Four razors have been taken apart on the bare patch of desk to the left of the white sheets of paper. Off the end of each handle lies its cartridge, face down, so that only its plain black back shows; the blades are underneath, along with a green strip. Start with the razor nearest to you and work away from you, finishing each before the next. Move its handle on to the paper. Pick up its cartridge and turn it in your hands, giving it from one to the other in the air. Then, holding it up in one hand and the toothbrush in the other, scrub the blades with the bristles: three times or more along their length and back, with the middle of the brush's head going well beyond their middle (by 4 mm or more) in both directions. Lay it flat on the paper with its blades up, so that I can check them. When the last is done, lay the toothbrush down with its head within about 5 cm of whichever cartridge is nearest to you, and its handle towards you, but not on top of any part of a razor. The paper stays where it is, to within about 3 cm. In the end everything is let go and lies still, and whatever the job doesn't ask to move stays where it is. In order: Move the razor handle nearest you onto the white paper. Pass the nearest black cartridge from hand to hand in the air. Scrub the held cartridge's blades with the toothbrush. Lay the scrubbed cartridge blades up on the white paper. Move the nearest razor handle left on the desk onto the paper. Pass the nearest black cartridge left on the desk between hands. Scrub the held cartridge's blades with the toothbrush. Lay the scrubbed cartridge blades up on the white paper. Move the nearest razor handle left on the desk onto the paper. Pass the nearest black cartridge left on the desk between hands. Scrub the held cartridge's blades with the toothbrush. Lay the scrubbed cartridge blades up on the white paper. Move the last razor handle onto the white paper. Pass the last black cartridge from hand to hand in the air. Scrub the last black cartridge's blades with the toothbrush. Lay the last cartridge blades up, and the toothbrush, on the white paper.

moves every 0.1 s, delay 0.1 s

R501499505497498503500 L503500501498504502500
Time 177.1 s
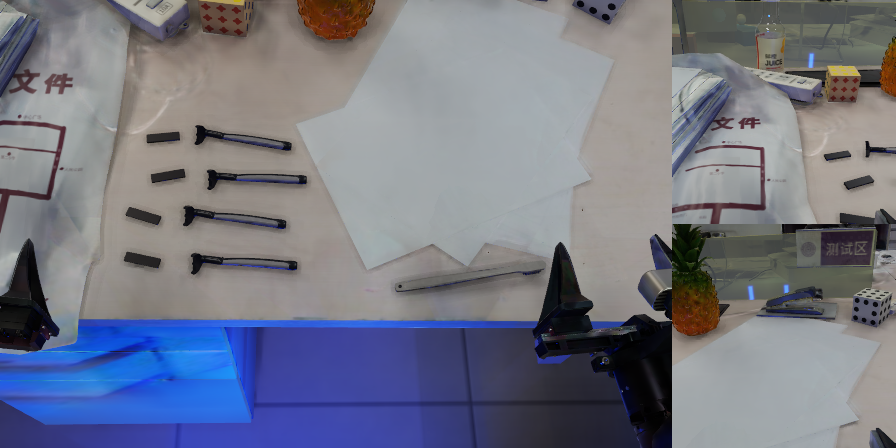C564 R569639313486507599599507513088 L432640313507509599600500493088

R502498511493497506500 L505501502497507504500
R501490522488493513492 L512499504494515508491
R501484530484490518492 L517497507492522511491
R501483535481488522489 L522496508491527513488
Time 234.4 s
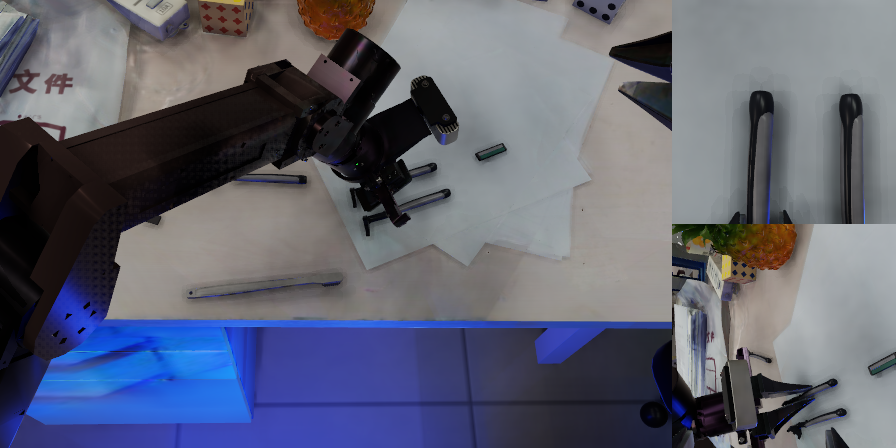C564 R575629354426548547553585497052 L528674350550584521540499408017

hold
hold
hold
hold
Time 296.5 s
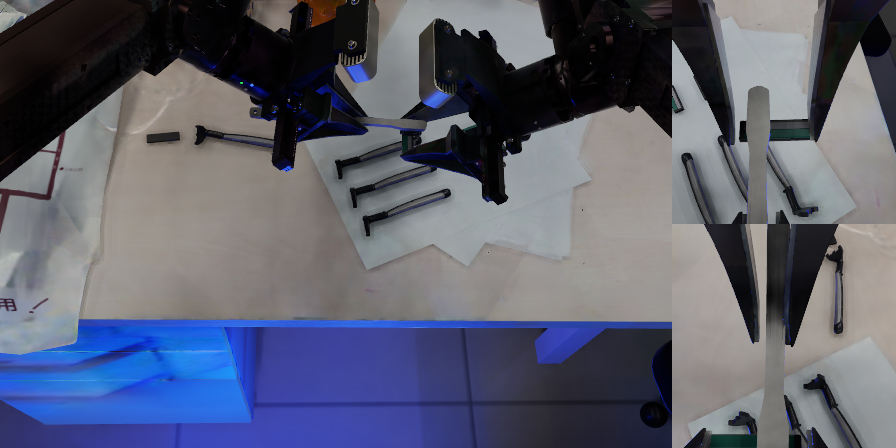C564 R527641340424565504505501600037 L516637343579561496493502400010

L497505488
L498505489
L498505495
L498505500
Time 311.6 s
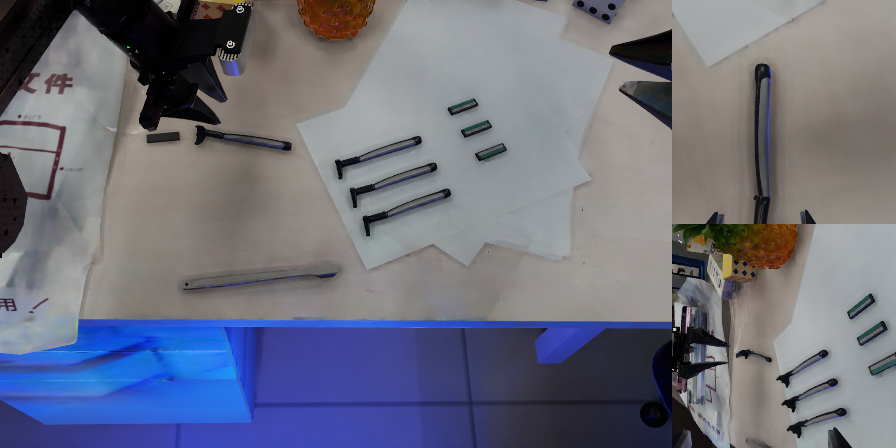C564 R575629354426548547553585498054 L478662363553584491485498401029

L501497500
hold
hold
hold
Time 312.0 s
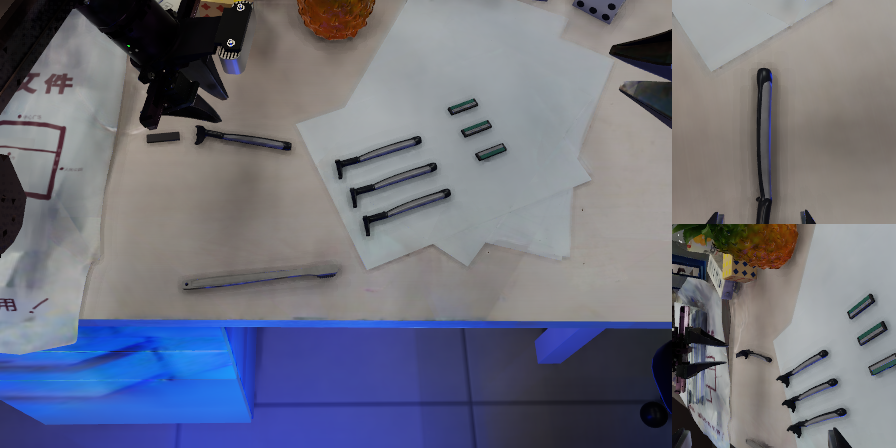C564 R575629354426548547553585498054 L478661363554584492485499401029

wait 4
L507511500
L514523499500499499500
L517528499
L515525501
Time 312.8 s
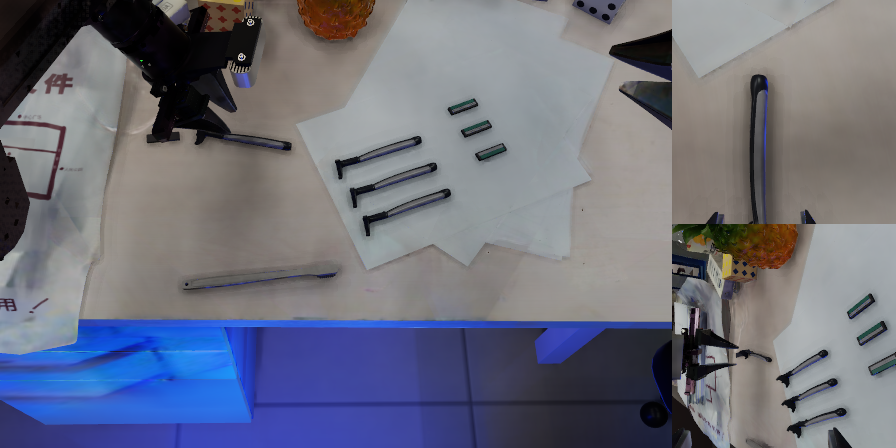C564 R575629354426548547553585498054 L481667362554584491486498401029

L509519503
L506516503
L503512502
L501510501
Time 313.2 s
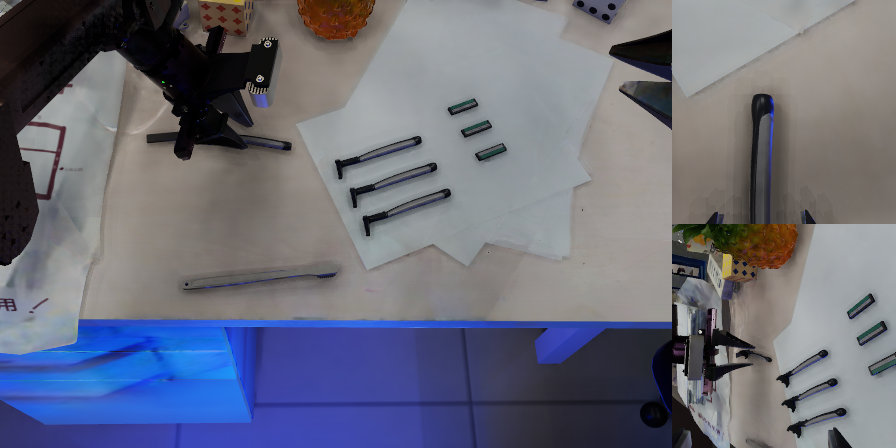C564 R575629354426548547553585498054 L485673363554584492486500401029

L500508500
L499506500
L499506500
L499506499
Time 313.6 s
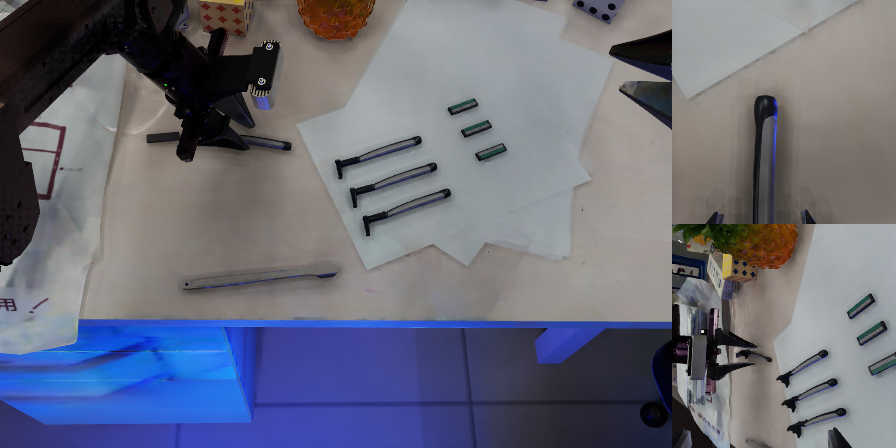C564 R575629354426548547553585498054 L485674363555583493486500401029

L499505499
L499504500
L500502500
hold
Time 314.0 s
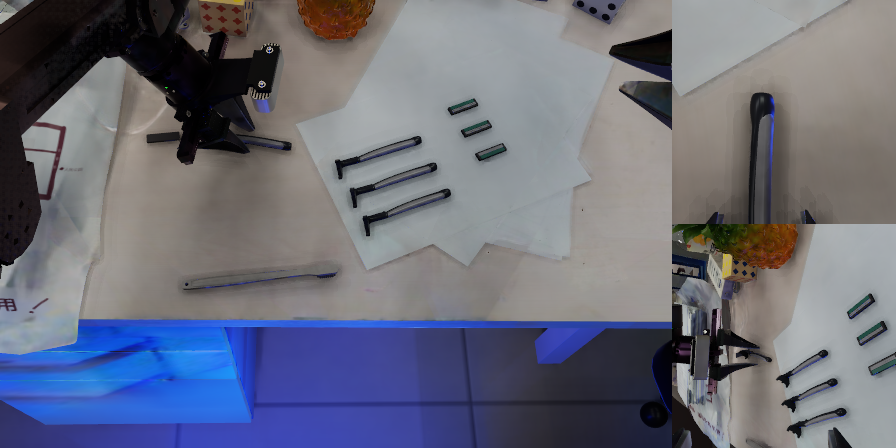C564 R575629354426548547553585498054 L485675362554584492486499401029

hold
hold
L500500501500499501471
L500500501500499501471
L499500501500500501486
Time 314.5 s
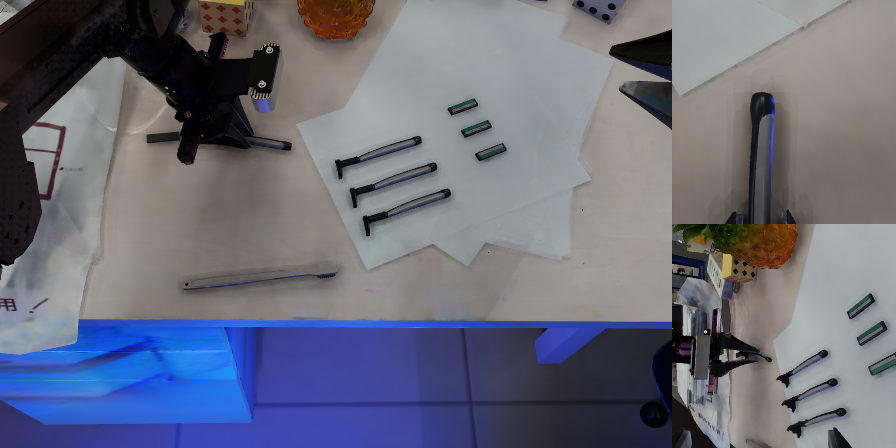C564 R575629354426548547553585498054 L485675362554584492487499401015

L499500500500500500492
L499501499500500500492
L499501499500500500492
L501493499
